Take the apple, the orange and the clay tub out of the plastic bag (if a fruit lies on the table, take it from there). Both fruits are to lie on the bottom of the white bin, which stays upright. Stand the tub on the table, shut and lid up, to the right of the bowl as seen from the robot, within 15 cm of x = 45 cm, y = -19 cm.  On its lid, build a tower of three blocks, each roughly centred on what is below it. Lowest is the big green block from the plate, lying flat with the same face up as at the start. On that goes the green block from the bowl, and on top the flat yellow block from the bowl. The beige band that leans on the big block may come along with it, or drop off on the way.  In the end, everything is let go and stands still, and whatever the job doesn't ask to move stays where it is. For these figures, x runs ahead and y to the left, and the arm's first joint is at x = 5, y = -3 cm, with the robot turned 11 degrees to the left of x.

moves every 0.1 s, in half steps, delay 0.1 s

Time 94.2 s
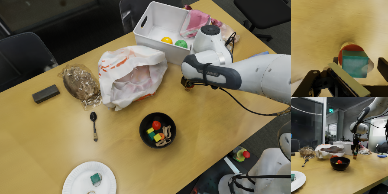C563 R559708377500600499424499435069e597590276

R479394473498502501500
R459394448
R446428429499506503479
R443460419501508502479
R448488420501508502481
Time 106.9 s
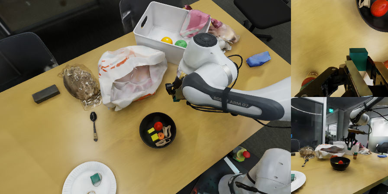C563 R538689349491600499401491493028e616587261

R561494590498516486490
R551496576498512488490
R553496578498512488490
R556496579498512488490
R560494584498514488490
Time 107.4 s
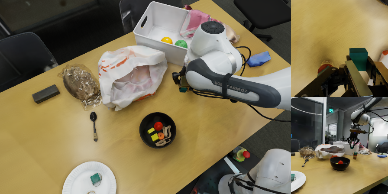C563 R545688359493600500400493503028e613587263

R552496574498510488490
R546498567498508488490
R539498559496506489490
R536498554496506489490
R534498550495504491490
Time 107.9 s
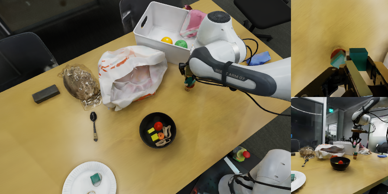C563 R554686370496600501401496512028e610587267

R528500544496504493490
R524500537496502493490
R520502531496500493490
R518502530494500495490
R518502530494500495490
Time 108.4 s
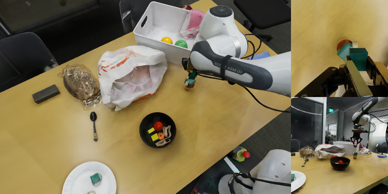C563 R558685376498600502401498517028e607587269

R520502530494500495490
R516502524494500495490
R510502520494498495490
R507502515494496495490
R506502513495496497490
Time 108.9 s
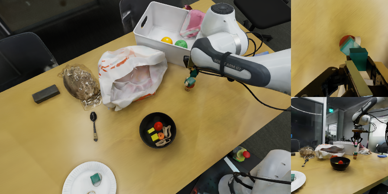C563 R560685378499600502402498519028e606588270

R505502511495496497490
R505502511495496497490
R505504511497496497490
R504504511
R502504506
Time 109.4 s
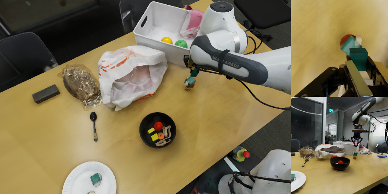C563 R560685379499600501402499518028e605588271

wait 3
R501496497
R501496497
R501498496
R501498496
R501498496
R501498496
R501498496
R501498496
hold
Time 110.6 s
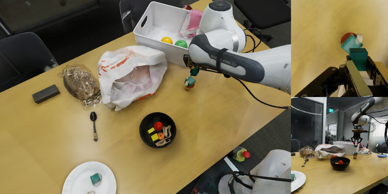C563 R560685380500600500402500517028e603588272

hold
R499502498
R499504498
hold
hold
hold
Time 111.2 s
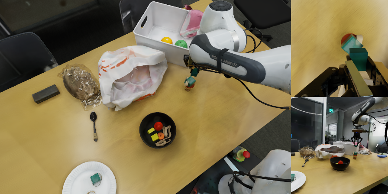C563 R561686380500600500402500517028e604588272

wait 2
R501524502
R501542504
R502546506
R501552510
R500548513
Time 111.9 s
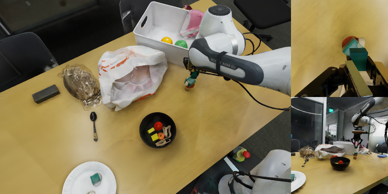C563 R561690378500600499401500517028e603588272

R500546515
R499536517
R499532517
R499528517
R501526516
